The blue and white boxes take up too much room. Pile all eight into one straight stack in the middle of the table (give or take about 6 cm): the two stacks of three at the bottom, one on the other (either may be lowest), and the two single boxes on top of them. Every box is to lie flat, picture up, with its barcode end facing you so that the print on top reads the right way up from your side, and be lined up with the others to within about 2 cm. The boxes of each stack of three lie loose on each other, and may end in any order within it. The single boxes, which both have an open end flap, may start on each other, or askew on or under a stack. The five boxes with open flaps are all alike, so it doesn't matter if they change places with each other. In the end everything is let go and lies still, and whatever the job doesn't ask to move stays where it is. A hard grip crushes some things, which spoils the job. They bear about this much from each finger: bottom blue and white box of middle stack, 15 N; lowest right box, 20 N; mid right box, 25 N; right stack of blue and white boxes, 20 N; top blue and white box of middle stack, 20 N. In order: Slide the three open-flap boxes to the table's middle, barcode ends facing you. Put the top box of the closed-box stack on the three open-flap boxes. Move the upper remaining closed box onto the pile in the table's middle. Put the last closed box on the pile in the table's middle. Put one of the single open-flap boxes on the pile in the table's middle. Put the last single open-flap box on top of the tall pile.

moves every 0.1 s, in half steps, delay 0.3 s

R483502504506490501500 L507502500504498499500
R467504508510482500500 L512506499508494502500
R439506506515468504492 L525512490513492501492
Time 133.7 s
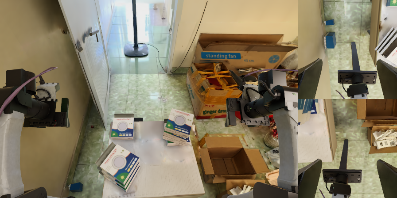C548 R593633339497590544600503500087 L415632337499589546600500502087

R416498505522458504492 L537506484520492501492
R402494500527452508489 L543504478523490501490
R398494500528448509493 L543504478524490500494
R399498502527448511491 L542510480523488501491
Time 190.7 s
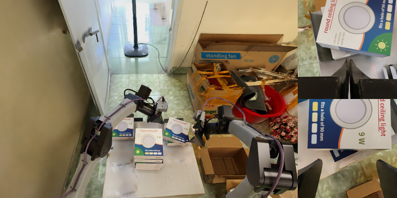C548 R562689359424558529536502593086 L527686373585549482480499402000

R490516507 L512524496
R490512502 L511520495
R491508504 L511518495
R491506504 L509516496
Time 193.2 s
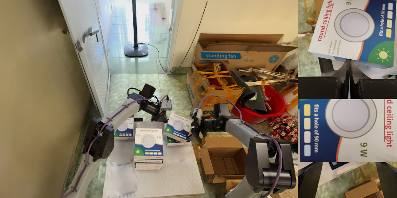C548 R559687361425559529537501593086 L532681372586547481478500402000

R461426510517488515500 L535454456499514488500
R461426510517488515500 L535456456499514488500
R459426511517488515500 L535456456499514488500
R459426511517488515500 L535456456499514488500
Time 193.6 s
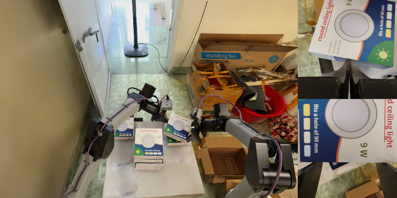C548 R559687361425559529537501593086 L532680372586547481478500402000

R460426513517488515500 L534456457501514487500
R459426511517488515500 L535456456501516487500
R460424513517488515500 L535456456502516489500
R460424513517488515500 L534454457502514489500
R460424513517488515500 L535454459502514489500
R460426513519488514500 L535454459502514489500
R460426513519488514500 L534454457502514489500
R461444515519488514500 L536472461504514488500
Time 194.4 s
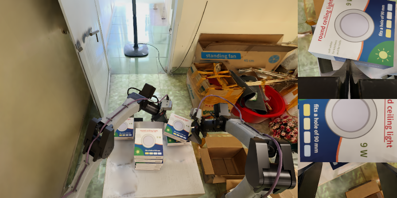C548 R559687361425559529537502593086 L532680372586547481478499402000

R461460517519488514500 L538488464505514487500
R461476515517488515500 L538502464504514488500
R460490513515488514500 L540502463504514488500
R460494516515488514500 L541504464502514489500
R460496516513488515500 L541514464502514489500
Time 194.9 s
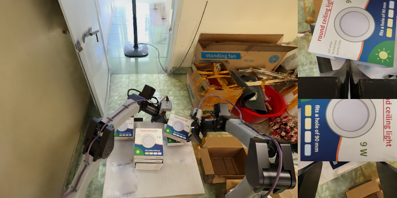C548 R559687361425559529537502593086 L532684372586547480478499402000

R464494515512490514500 L538514467500514490500
R465492512512490514500 L534518469500512493500
R474488511510494510500 L524514478499508496500
R480488509507496507500 L514514485499506498500
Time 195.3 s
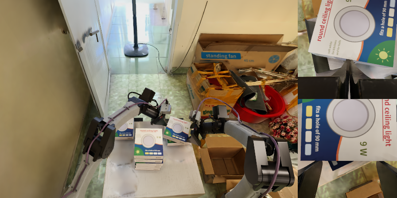C548 R559691360425559529537502593086 L532688371586547480478499402000

R480488509507496507500 L514514485
R485492506503496505500 L509516492500504500500
R489494505502498503500 L504520495501502502500
R492498503501500502500 L500522500501500504500
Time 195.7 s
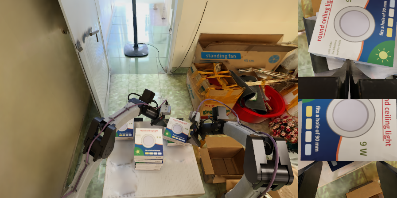C548 R559693360425559529537502593086 L532690371586547480478498402000

R494498502 L497524502
R498500501 L493524505502498506500
R503502501500500500500 L490524510502498506500
R504502499 L488522511502498506500
R502502499 L491524508502498506500
L498522504503498505500
L497516507503498505500
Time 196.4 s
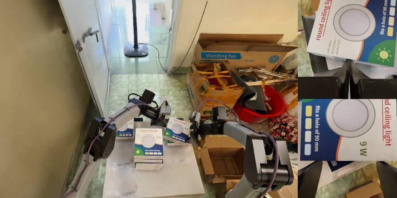C548 R559693360425559529537502593086 L532691371586548480478498402000

L497516507503498505500
L494514509503498505500
L494514509503498505500
L494514509503498505500
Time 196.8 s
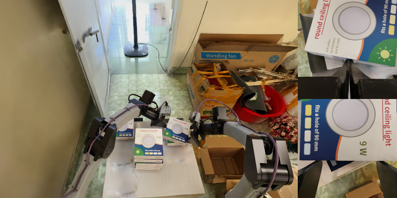C548 R559693360425559529537501593086 L532692371585548480478497402000

L496514508503498505500
L496514508503498505500
L496512508503498505500
L496510508
L496508508
L497510507
L497508507
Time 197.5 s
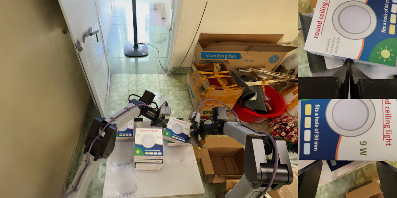C548 R559693360425559529537502593086 L532692371585548480479497402000

L497508507
L496508508
L496508508
L496510508
L496508508
L496508508
L496508508
L497510507
L496508508
L497508507
L497506507
L499504506
L499504506
L499502506
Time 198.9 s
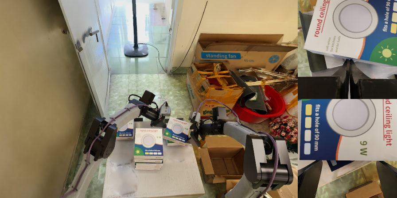C548 R559693360424559529536502593086 L532693371585549480479497402000

L497502507
R493494505501500502500 L508498497503502498500
R486490507503498505500 L518494487502506496500
R477484509506494508500 L528490478501508494500
R470480509508492512500 L539486468500512490500
R470462509509492513500 L539466465499514488500
R464444511510490515500 L545446459500516486500
R465420512515490514500 L543418460501516484500
R465398512517490515500 L542392459503516483500
R464396515522490514500 L542384459505516482500
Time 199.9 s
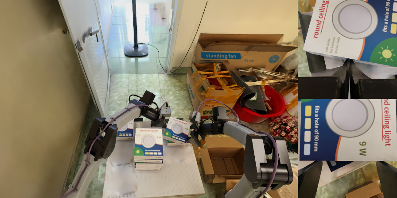C548 R559692361424559529536502593086 L532693371585549480479497402000

R464396515525490515500 L544380458506516481500
R463412513524490513500 L542394456505518482500
R464428511522490514500 L541400454505518482500
R462438509519490514500 L542408452504518481500
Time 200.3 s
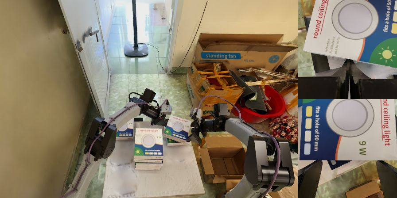C548 R559687362424559528537502593086 L532689372585549481479498402000

R462444509517488515500 L542418452504518481500
R462444509517488515500 L542418452504518481500
R462444509517488515500 L542418452504518481500
R462446509519490514500 L542418452504518481500
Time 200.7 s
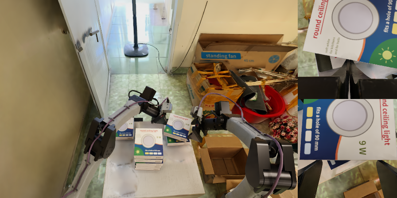C548 R559684362424558530537500593086 L532687373585550481480498402000

R462448509519490514500 L542418452504518481500
R462448509519490514500 L542418452504518481500
R465446502517488515500 L539410451502516482500
R466444500516486516500 L538400449502514482500
R471430496514484517500 L541384447503512483500
R473416497513482518500 L543370446503510483500
R474408498513480518500 L543364446504506485500
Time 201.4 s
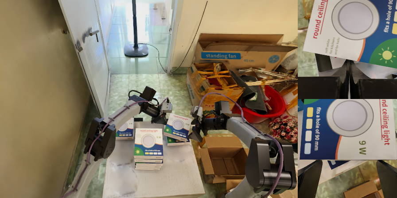C548 R559683362424558529537501593086 L532687372585550481480498402000

R475408495510478518500 L542362444503504486500
R474414494510478518500 L543360439503504486500
R474420494505480518500 L545358435503506486500
R472424491505480518500 L542364434501504487500
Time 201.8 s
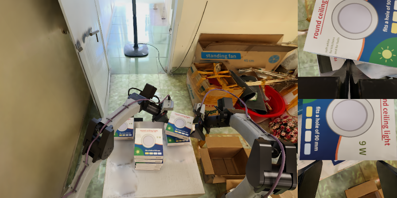C548 R561677361423558527534503594086 L533679371586549484482499402000

R469424490504480519500 L539366434501504487500
R464420483504478519500 L533374428500502490500
R461416483504478519500 L529380426499500491500
R455414478504478519500 L524384422499498491500
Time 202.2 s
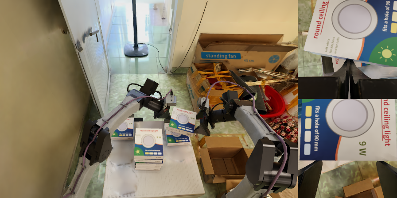C548 R563667361421557523529503596086 L535668370586549489486501401000

R452414473503480522500 L519390419497498492500
R438412467503478522500 L510392415499498491500
R426412466505476521500 L501396414499496491500
R412410461506478520500 L488406416500496490500
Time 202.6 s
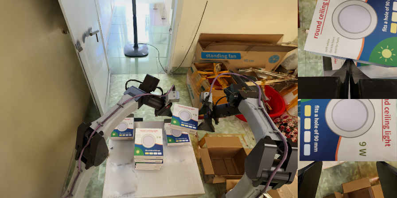C548 R563657360420558517523502597086 L535657367586551495493502400000

R405412458509480520500 L480410419504498488500
R417424465511486519500 L494424431504504485500
R414430467514488520500 L487428439506504484500
R407438472517490517500 L476436441506504484500
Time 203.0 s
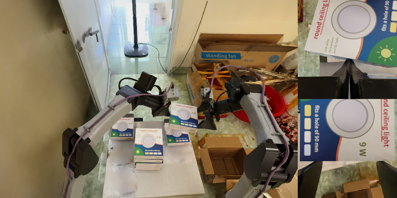C548 R558648356419557511515503599086 L529647360585553502502502400000

R393444469517488517500 L458448436504504485500
R386452469518488519500 L453448435506506484500
R406456480518490519500 L471452447507508483500
R411458484518492519500 L474460448507510485500
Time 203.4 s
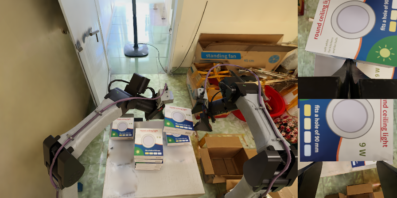C548 R550644350419558507511504599086 L521643353583555506506502400000

R408460483518492519500 L470468443504510488500
R408462483520490518500 L468474440502512489500
R400456479521490520500 L459472434502512489500
R395452478522490521500 L458472432504514488500
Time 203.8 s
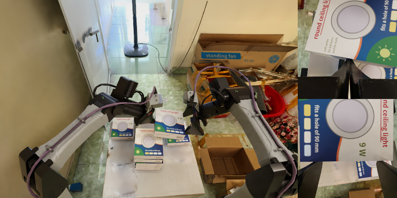C548 R540643345419558504508504600086 L511642347583556509510501400000

R403454482522490521500 L466474436501514487500
R409454485523490523500 L472476442501514484500
R417456489525492522500 L482478449503516483500
R420458490525492522500 L486480451502516482500
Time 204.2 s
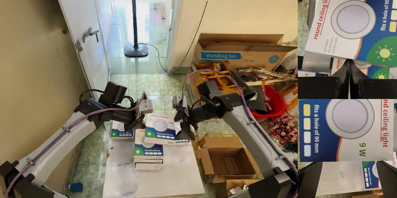C548 R529643339419559501505505600086 L500642340581558511512501401000

R425454494526492523500 L492478457503516483500
R434450500527492525500 L501474463502516482500
R443456503527490525500 L511478470504516481500
R451460503524490525500 L519480475504516481500
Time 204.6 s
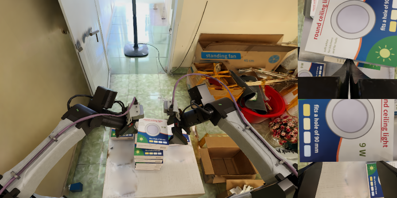C548 R522644335419559499503505600086 L493643335580558512514501401000

R453464503524490525500 L522482480505516479500
R455464505526490523500 L524478486508516480500
R455462505527490525500 L524474488511514478500
R455462505527488525500 L525472490513514476500
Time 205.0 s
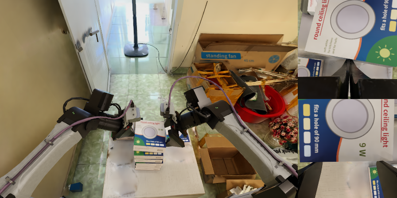C548 R520646333420559498502506600086 L491644333580559511514500401000

R455456505527490525500 L524468493513514476500
R456452506527490525500 L525462495513514476500
R459448507527490525500 L527460496513514476500
R459450507526490523500 L528460495511514478500
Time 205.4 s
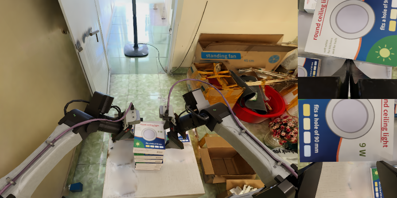C548 R519648333420559497502507600086 L490647332580560511514500401000

R459450507526490523500 L528460495511514478500
R459448507526490523500 L528460495511514478500
R459448507526490523500 L528460495511514478500
R459448507526490523500 L528460495511514478500
R458450512536490524500 L528466498513514476500
R458452520546492524500 L528474502513514476500
R457456522551492525500 L528484505513514476500
R457454522555490523500 L526488506512512479500
R456448521549490525500 L525482507512512479500
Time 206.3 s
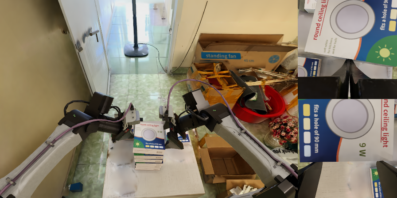C548 R519649333420560498502506600086 L490647333580559511514500401000

R456448518546490524500 L523482506512512479500
R455450516543490524500 L523484506512512479500
R459452514542488525500 L522488504512510482500
R458448512539488524500 L522482504512510482500
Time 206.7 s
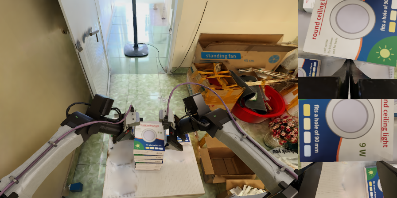C548 R519651333420560504502497600086 L490650333580559511513500401000

R459450511536488524500 L522478504512510482500
R460452508533488523500 L521480502510510483500
R461458507530488523500 L520484501510510483500
R460458506529488521500 L519484499509510484500
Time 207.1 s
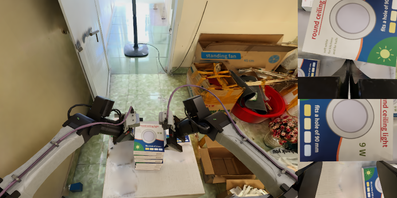C548 R519653334420560506502493600086 L490653333580559510513499401000

R460458506526488521500 L520480501510510483500
R460456506526490521500 L520474501510510483500
R461456507526490521500 L520474501510510483500
R461456507526490521500 L520472501510510483500
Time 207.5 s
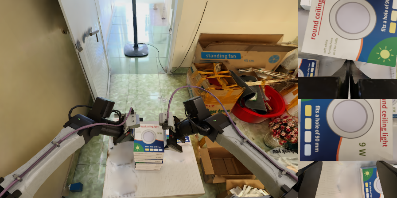C548 R519653334420560507501491600086 L490654333580559510513499401000

R461456507526490521500 L520472501510510483500
R461456507526490521500 L520474501510510483500
R461456507526490521500 L521474502510510483500
R461456507526490521500 L520472501510510483500
R469464507521492517500 L517480503507508485500
R474474508519494514500 L512488504505506489500
R486480505516496509500 L502496503504502495500
R498488504511498505500 L493506505502500499500
R511490502509498503500 L479508505501502502500
R527492501507496500500 L466510504499504503500
R543500506506494501500 L459510521501512497500
R556506515506492501500 L451512541501518494500
R563518532505490504500 L463520577502526492500
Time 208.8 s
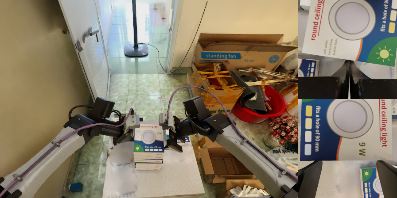C548 R520653334420559506500490600086 L490654333580559509512499401000

R566534542504486502500 L478524595503532486500
R569548550501484502500 L505532599503534483500
R570552551498484501500 L525536592499534481500
R569548550498484501500 L552538571498532480500
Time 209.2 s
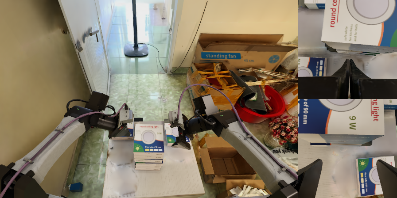C548 R530655339420559506501490600086 L485657343583556503504499400000

R569546547497484502500 L570536559495530479500
R566546542497486502500 L583540540494526480500
R564548536494486502500 L598542529492526481500
R559548532494488502500 L601548520492522481500
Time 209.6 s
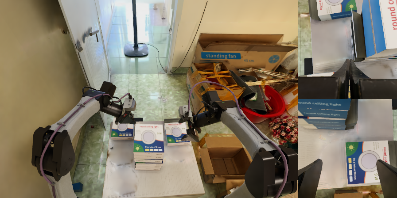C548 R543665351420559503498493600086 L491664361587549490488501401000

R557548533491488501500 L601550523492518481500
R554554533491490501500 L594558523493514483500
R553560531490492500500 L593562528496512483500
R541564518490494500500 L570566524495508486500
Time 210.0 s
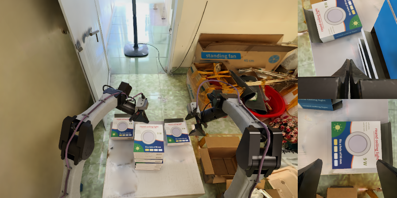C548 R555674361419559499495495600086 L508672365588541476474500404000

R531564510489496498500 L553568520496506491500
R515552494489496498500 L522558514494500495500
R505542487489498498500 L505544514
R501526484491498497500 L495526511
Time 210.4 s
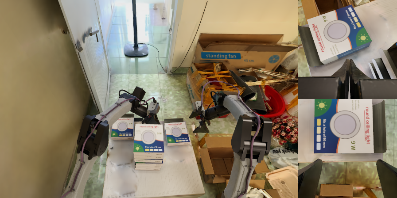C548 R563684370419558497494497600086 L523683367588534467465500406000

R501518484493498497500 L492524506494498499500
R501518484493498497500 L489520505494498502500
R501518484493498497500 L489518505494498502500
R501518484493498497500 L489518505494498502500
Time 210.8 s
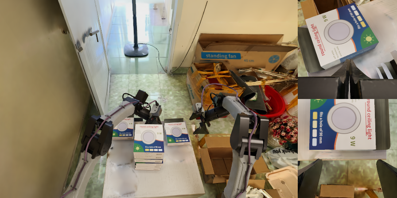C548 R564688370418558496494499600086 L526688368589533467465501406000

R501518484493498497500 L489518505494498502500
R501518484493498497500 L489518505494498502500
R501518484493498497500 L489518505494498502500
R501518484492498496500 L489518505494498502500
R501518484491498497500 L492516506494498502500
R501518484491498497500 L495508503
R501516484492498496500 L493500505
R501514484493498497500 L493496505
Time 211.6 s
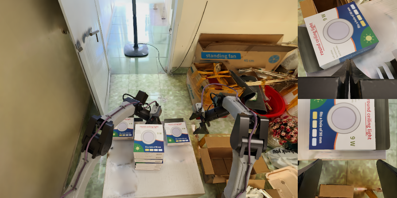C548 R564688370418558496493498600086 L526689368589532466464500407000

R501512484493498497500 L495496503
R501512484493498497500 L493496505
R501512484493500497500 L493496505
R501512484493500497500 L493496505
R501512484493500497500 L493496505
R501512484493500497500 L493496505
R503510486493500497500 L495496503
R502508489495500496500 L495498503
R502506492 L495498503
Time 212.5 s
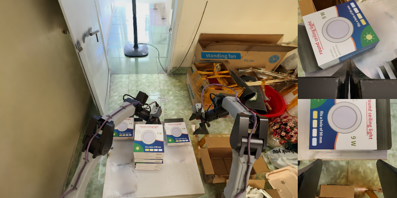C548 R564689370418557495493499600086 L526690368588532466464499407000

R502506492 L493498505
R502506492 L493498505
R502506492 L494500502
R502506492 L494500502
R503504493 L494502502
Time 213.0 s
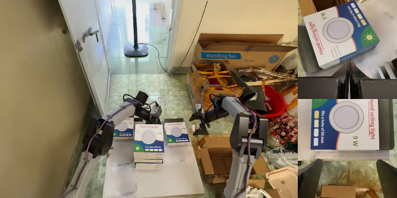C548 R564689369418557494493500600086 L526690368589532466464500407000

L494502502
L494500502
L494502502
L494502502
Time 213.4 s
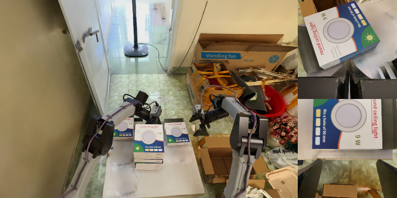C548 R565690369419558493493502600086 L526690368589532466464500407000

R499516506503500501500 L496518505500498500500
R497532514506500498500 L500532507502498499500
R495548513 L503550508
R494552512 L502562503
R494552509501502502500 L503564501
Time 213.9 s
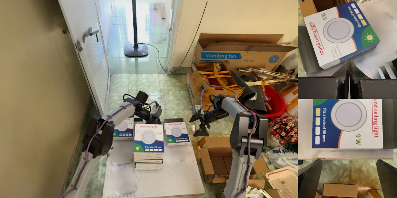C548 R565691369419559494493501600086 L526690368589532466464500407000

R496544508 L502548499
R490538507 L504536499
R486530505 L506530498497498502500
R483528500497500502500 L508532497
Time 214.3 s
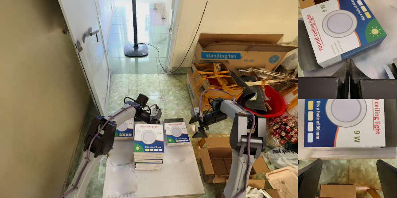C548 R565697369420559496494500600086 L527697369589532467465501406000

R482526498 L507534495495498503500
R478520496 L510528493
R477518494495498503500 L513522491
R477514494 L515518490498502504500
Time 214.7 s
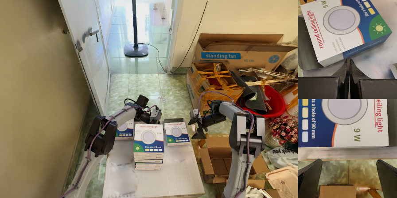C548 R565700370420560496495500600086 L527699370589531467466500406000

R482510498 L510520490
R486508497 L507520493
R487508499 L502512496
R488506501 L503504498
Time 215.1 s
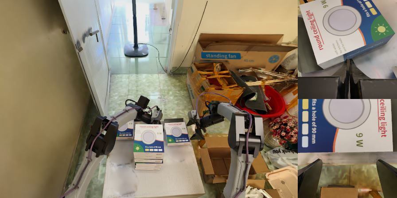C548 R563702369420560495495501600086 L529701369589531467465500406000

R488506501 L503502498
R490506500 L503502498
R490506500 L503502498
R488506501 L503502498
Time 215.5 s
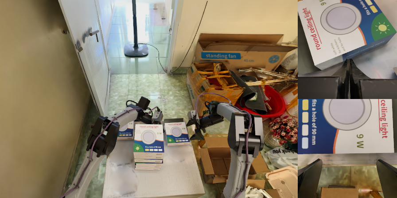C548 R562702369420560495495501600086 L529702369589531466465499406000

R488506501 L503502498
R490506500
R488506501
R488506501
R490506500 L498502504
R490506500 L498502504
R488506501
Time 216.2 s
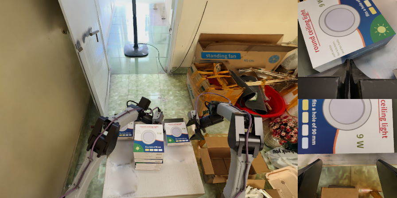C548 R562702369420560495495501600086 L530702368589531466464499407000

R490506500
R488506501
R488506501
R490506500
R490506500
R488506501
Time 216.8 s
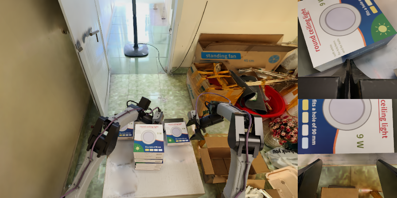C548 R562702369420560495495501600086 L530703369589532466465500406000

R488506501
R488506501
R488506501
R488506501
R490506500
R493504500
R496500501
R486494500499500506500 L509496499502500496500
